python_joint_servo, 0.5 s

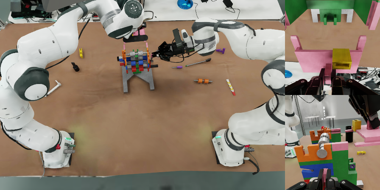R joints -16 13 45 -126 85 124 -127, 450 -69 295, -11 96 -27, 99 10 -6, 10. L joints -28 20 -25 -88 38 121 110, 572 47 370, 49 5 -87, -11 99 0, 13. Camera -177 3 1172, 39 0 -92, -1 -100 0
right.servo_j([-0.282, 0.230, 0.780, -2.192, 1.490, 2.159, -2.223])
right.gripper.move(0.010)
left.servo_j([-0.481, 0.347, -0.431, -1.535, 0.668, 2.105, 1.925])
left.gripper.move(0.013)

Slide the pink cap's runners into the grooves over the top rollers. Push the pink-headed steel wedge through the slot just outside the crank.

right.servo_j([-0.281, 0.240, 0.778, -2.194, 1.487, 2.159, -2.233])
right.gripper.move(0.000)
left.gripper.move(0.000)
